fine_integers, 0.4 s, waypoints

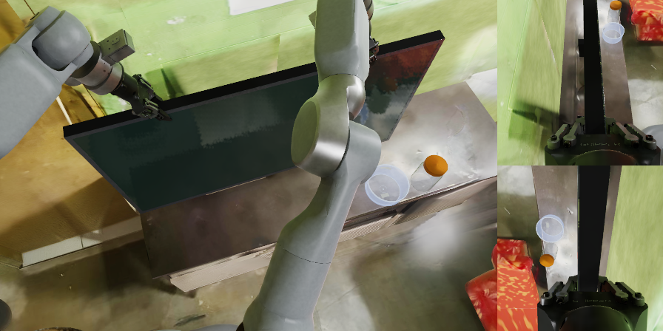R 568 -659 553, 3 -44 -90, 100 5 0, 29. L 545 -145 548, 3 -46 -89, -100 -4 -1, 29. Camera 4 -190 1286, 43 -12 -89, -27 -96 0
56812,-65881,55266,19107,20110,-4402,2904,54532,-14545,54763,20058,-19208,4899,2871

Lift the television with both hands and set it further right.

57206,-67592,55382,19034,20032,-4450,0,54791,-16014,55009,20071,-19113,5212,0
